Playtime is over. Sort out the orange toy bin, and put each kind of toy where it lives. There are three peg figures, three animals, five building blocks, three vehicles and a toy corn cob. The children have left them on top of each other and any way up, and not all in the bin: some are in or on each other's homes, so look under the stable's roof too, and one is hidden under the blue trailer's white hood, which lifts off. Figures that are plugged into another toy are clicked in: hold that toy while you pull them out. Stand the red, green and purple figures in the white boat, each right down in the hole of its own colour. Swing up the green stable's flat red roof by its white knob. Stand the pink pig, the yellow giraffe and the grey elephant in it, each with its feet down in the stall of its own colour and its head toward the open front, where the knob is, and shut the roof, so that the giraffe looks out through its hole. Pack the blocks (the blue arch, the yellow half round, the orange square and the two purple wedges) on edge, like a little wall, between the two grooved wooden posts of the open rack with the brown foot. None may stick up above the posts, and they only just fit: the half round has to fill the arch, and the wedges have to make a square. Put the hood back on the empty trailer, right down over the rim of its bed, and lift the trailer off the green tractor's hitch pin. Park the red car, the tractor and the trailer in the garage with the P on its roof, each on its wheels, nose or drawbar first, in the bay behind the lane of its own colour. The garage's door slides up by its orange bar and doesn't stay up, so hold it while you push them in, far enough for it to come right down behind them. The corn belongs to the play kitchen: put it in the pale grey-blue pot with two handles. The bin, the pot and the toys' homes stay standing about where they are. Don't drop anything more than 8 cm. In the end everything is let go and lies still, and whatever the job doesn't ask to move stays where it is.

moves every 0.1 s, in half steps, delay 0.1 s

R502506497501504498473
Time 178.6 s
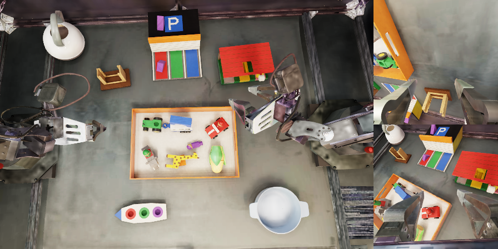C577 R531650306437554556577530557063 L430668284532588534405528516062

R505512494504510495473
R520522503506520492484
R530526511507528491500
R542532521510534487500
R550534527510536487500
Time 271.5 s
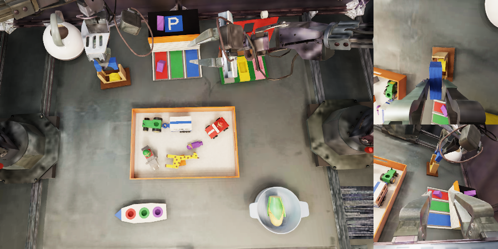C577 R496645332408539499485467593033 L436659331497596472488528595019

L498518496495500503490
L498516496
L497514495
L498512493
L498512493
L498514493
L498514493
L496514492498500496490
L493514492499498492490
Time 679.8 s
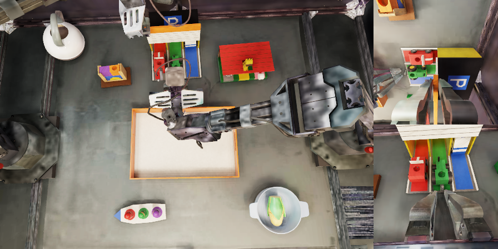C577 R490681330489555583599504510014 L466655352525597499498502600008

R500504561506502499500
R499502563
R497502564506500499500
R498504567506502499500
R498502567506502499500
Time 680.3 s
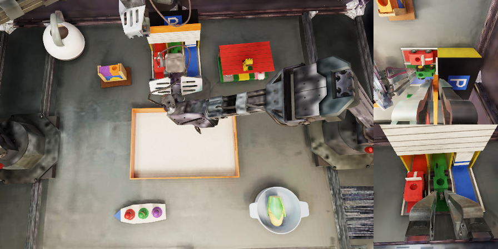C577 R489681341490551585599504510014 L466655352525597499498502600008

R499500566506502499500
R500500564506500499500
R499500563506500499500
R500500558
R500500554504502498500
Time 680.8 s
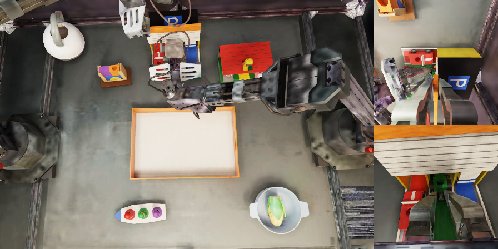C577 R488682353489548587599504510014 L466655352525597499498502600008

R501500544
R500500536504500498500
R501500524
R502500517
R502500514
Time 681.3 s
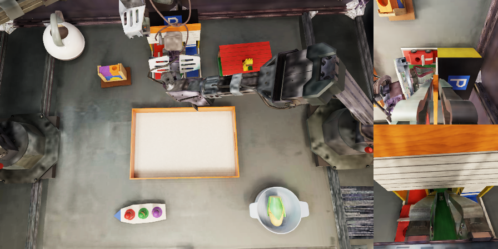C577 R488681359489546588599503510014 L466655352525597499498502600008

R503500512
R506500512
R506500512
R503500500
R502498488
R501496470
R503496454
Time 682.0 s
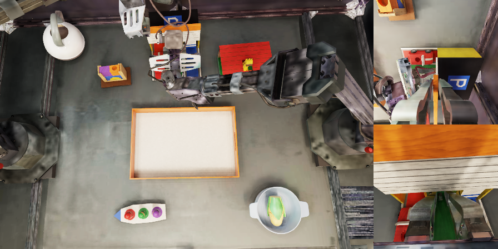C577 R488681360490545589600503509014 L466655352525597499498502600008

R500492442
R500488439
R497474439
R498464442
R484452436495500503500
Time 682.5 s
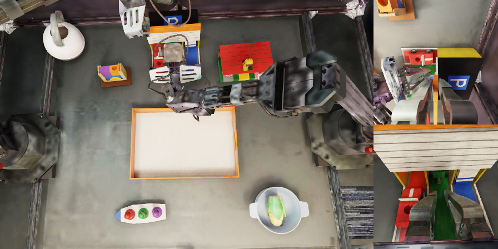C577 R489682350491546589600501510014 L466655352525597499498502600008

R471444431492500504500
R459456429488500506500
R457474435488500506500
R461490443486498504500
R476500460492498501500
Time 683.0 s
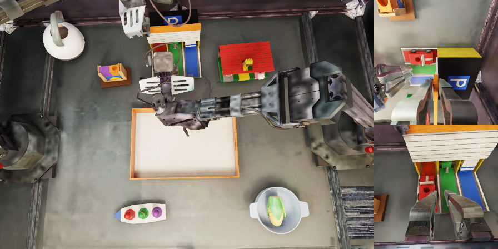C577 R483676338491551585600503509014 L466655352525597499498502600008

R482514471494500501500
R486520476496500499500
R486520476
R487518477
R487516477497498500500
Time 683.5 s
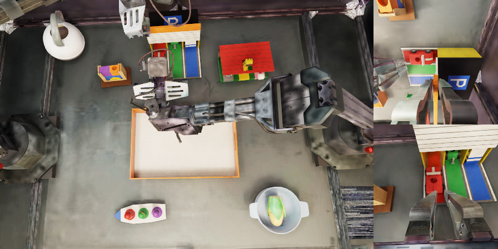C577 R479679334491554584600503508014 L466655352525597499498502600008

R489514478
R491510483
R490510484497498500500
R488510486
R491506485
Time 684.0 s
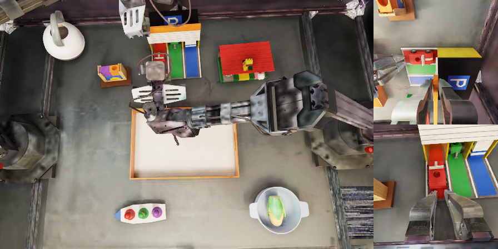C577 R478681333491555583600503508014 L466655352525597499498502600008

R493504487
R494500488
R494500488
R496500486
R496500486
R496500489
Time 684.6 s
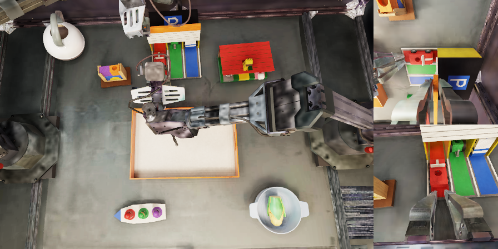C577 R477682332491556583600503508014 L466655352525597499498502600008

R498502493
hold
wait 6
R502502501
R503504505
R504508514
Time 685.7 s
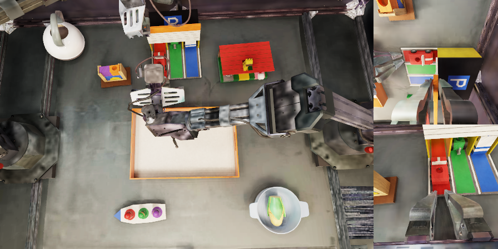C577 R477682331490556582599504509014 L466655352525597499498502600008

R505512522506500499500
R504512537508502499500
R506512551511504499500
R503508564514504501500
R500502567516502502500
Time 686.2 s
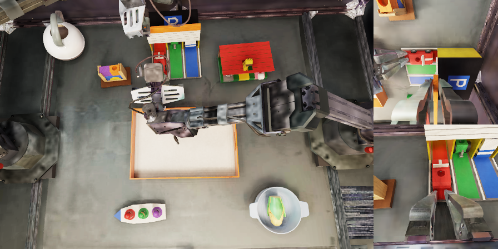C577 R476684335489552585599502511014 L466655352525597499498502600008

R502502568516502502500
R501502570516504502500
R502502568516504502500
R504500569516504502500
R506500563513504503500
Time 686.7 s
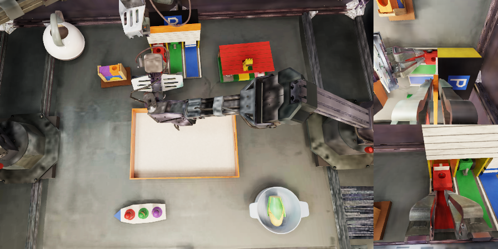C577 R475684347488541590599502512014 L466655352525597499498502600008

R505498558512504502500
R506498543509504502500
R506498531506504502500
R503494518
R504496514
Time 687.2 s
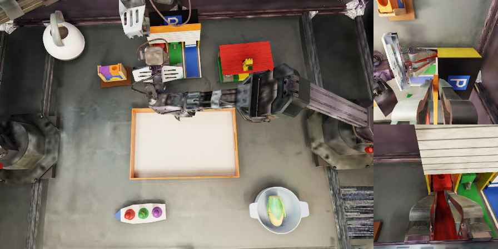C577 R475684355489535593599502511014 L466655352525597499498502600008

R506496512
R507498511
R507498508
R506494505
R505496491
R505492478
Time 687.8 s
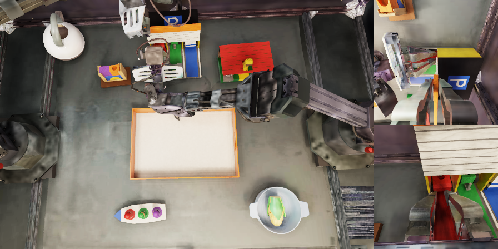C577 R475684355489534593599502511014 L466655352525597499498502600008

R504484463
R503472448
R499452440
R497436439
R501432447
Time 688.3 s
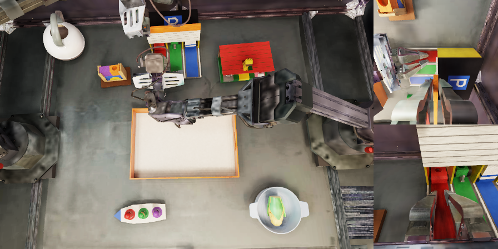C577 R476681348491534593600501509014 L466655352525597499498502600008

R503436451
R506448464
R506460474
R507472485
R503478492
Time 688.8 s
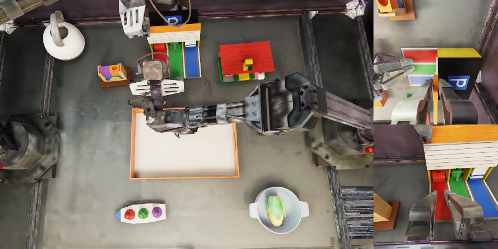C577 R476674340490534593600502509014 L466655352525597499498502600008

R501480493
R501478496
R501478496
R499478494
R499484494
R499492494
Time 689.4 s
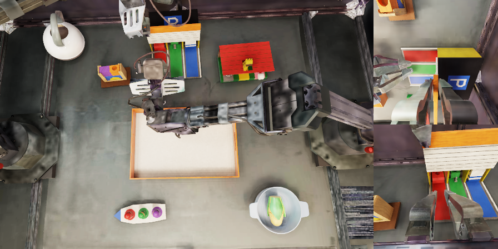C577 R477672340490534593600503509014 L466655352525597499498502600008

hold
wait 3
L498506499
L495510496
L497520495
L495526496
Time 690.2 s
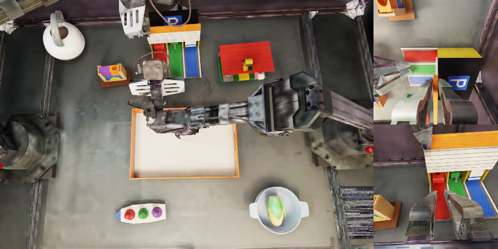C577 R477671339490534593600503510014 L466656352525597499498501600008

L497530495
L495524496
L495524496
L495528496
L497532495
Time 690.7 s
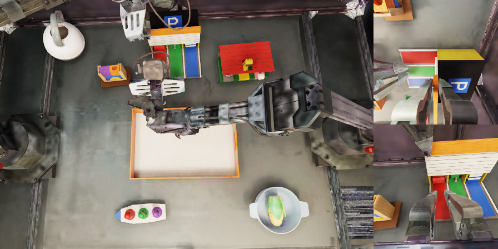C577 R477671339490534593600503510014 L466658352526597500497500600008

L498532496
L497530495
L497526495
L497524495
L497526495
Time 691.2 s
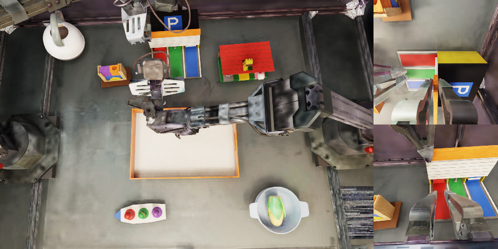C577 R477671339490534593600503510014 L466661352526597500497500600008

L497528495
L497526495
L497526495
L497526495
L497524495
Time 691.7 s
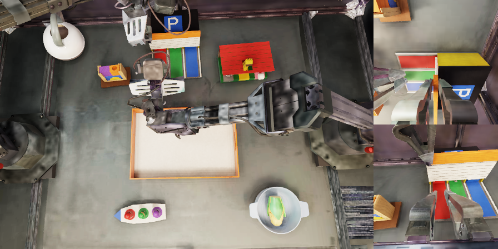C577 R477671339490534593600503510014 L466664352526597500497501600008

L495522496
L495524496
L495526496
L497522498
L500518500
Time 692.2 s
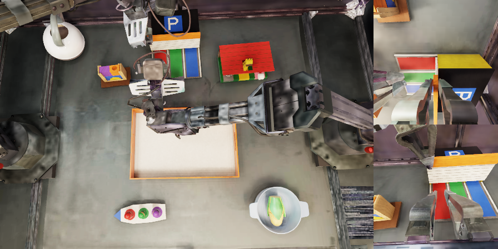C577 R477671339490534593600503510014 L466666352526597500497501600008

L498518499
L498514499
L501510498
L500510500
L500510500
L498510499
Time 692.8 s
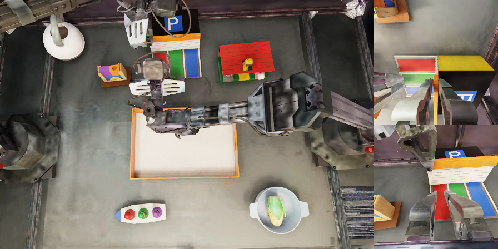C577 R477671339490534593600503510014 L466667352526597500497501600008

L498506499
L500504500
L500504497
hold
hold
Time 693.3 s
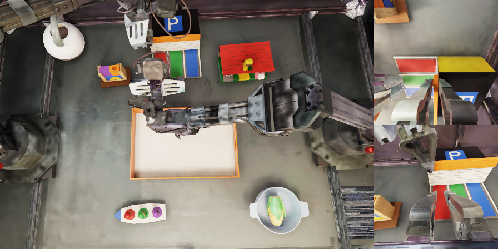C577 R477671339490534593600503510014 L466668352525597499497501600008

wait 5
L500502500499500502525
L500502500500500500525
L500498500500500500518
hold
hold
hold
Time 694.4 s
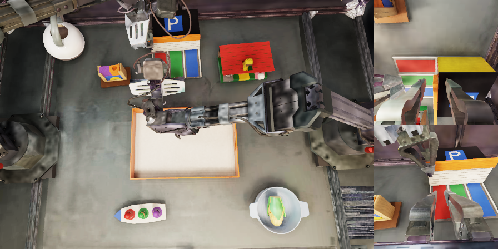C577 R477671339490534593600503510014 L466668352525597499497502600031

hold
R500498497500500500536 L500494503
R499498494500500500536 L501488506
R499494489500500500524 L499478504
R498494483498500499506 L499472504
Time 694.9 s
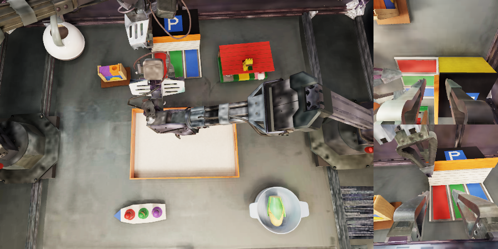C577 R477671339490534594600503509046 L466668352524597498498502600031

R498492480 L496468505
R495490483 L498462506
R494490488 L498458506504498498519
R494490488 L498458509505498497519
R496488489 L499460507505498497510
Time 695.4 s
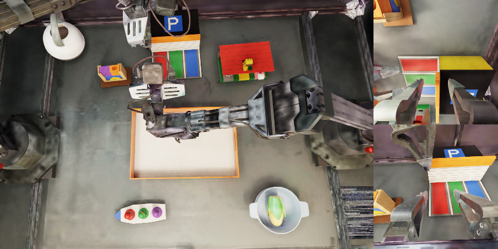C577 R477671336491535593600501509049 L465664352523597497499503600044

R496488489 L499462507
R495488491 L499464507
R496492492 L501466506
R498490493 L501468508
R496492492 L501468508
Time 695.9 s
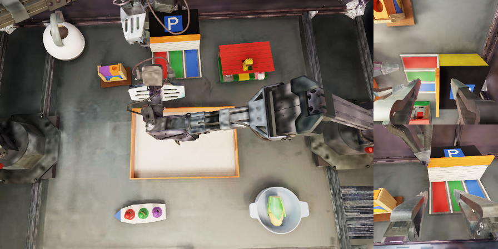C577 R477670335491535593600501509049 L465661352523597498499503600049

R496490492 L499468507
R496492492 L499468507
R496494492 L499472507
R498494493 L499472507
R498494493 L498472506
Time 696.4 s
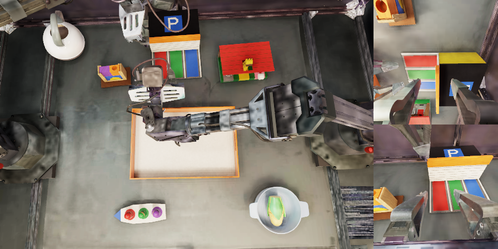C577 R477670334491535593600502509049 L465659352523597498499503600049

R499492494 L499470507
R501494493 L499470507
R502494491 L498470506
R502496491 L498468506
R501496496 L498472506
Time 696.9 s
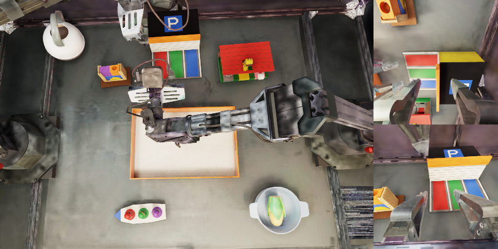C577 R477669333490535593600502510049 L464657351523597498499503600049

R501498496 L499476507
R501498496 L499480507
L499482507
L499482507
L501484506
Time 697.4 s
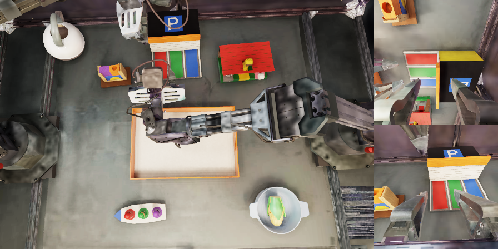C577 R477669332490535593600502510049 L464655351524597498499502600049

L499490504
L499496504
hold
hold
hold
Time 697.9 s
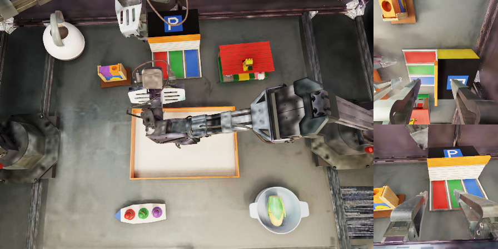C577 R477668332490535593600502510049 L464653352525597500498501600049

hold
hold
hold
hold
hold
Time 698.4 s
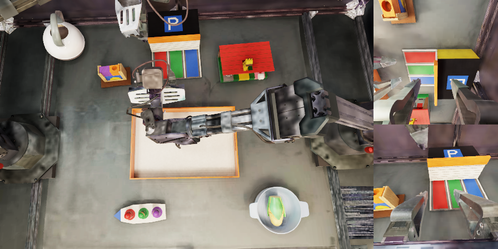C577 R477668332490535593600502510049 L464653352525597500498501600049

hold
hold
hold
hold
hold
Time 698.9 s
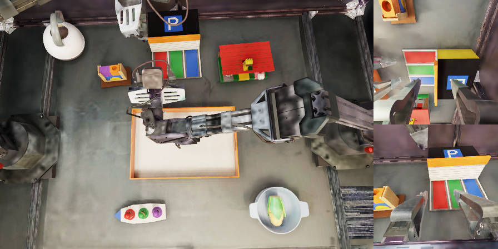C577 R477668332490535593600502510049 L464653352525597500498501600049

hold
hold
hold
hold
hold
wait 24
done
